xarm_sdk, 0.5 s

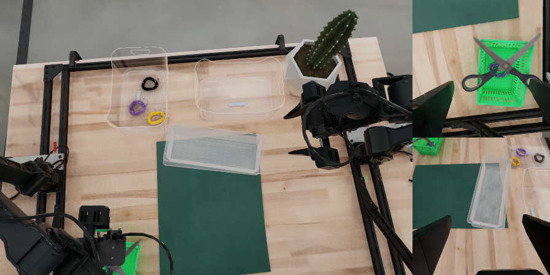R 10 -192 257, 1 68 -73, 100 -2 -1, 80. L -204 257 184, -1 -10 -99, -100 9 0, 80. Camera -197 16 966, 29 -2 -96, -9 -100 -1
right.set_servo_cartesian([9.9, -191.6, 257.4, -179.3, -43.0, 88.1])
right.set_gripper_position(850)
left.set_servo_cartesian([-204.2, 257.0, 184.0, 179.9, -5.9, -95.3])
left.set_gripper_position(850)

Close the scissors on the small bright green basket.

right.set_servo_cartesian([9.9, -191.5, 257.7, -179.3, -43.1, 88.1])
left.set_servo_cartesian([-243.8, 265.9, 169.3, 179.7, 0.6, -96.2])
